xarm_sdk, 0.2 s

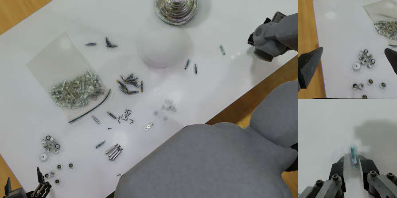R 210 -542 28, 12 -24 -96, -90 -44 0, 23. L 301 329 195, 79 -24 -57, -28 -96 1, 88. Camera 100 16 1420, 13 -10 -99, -59 -80 0
right.set_servo_cartesian([210.1, -542.2, 28.4, -179.9, -15.5, -64.2])
right.set_gripper_position(221)
left.set_servo_cartesian([300.6, 328.6, 194.8, 179.4, -55.3, -15.9])
left.set_gripper_position(850)

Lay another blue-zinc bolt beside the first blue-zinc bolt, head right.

right.set_servo_cartesian([207.0, -544.5, 18.5, -180.3, -15.2, -62.6])
right.set_gripper_position(193)
